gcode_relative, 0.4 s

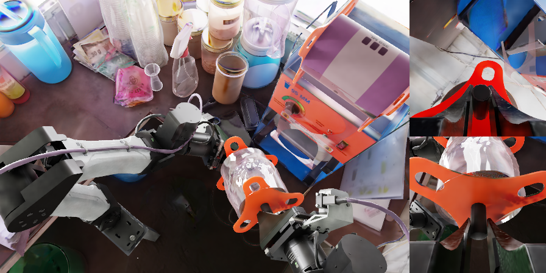R 207 -82 218, 53 67 -52, 46 -74 -49, 18. L 308 29 126, 58 -71 -40, 64 9 76, 17. Camera 77 -30 798, 30 23 -92, 61 -79 0

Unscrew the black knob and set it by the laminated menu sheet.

T1 G91 G1 X-5.4 Y-5.6 Z4.6 A-10.9 B-11.2 C11.2 S0.0
T2 G91 G1 X0.3 Y0.1 Z-0.4 A0.0 B0.0 C0.0 S0.0
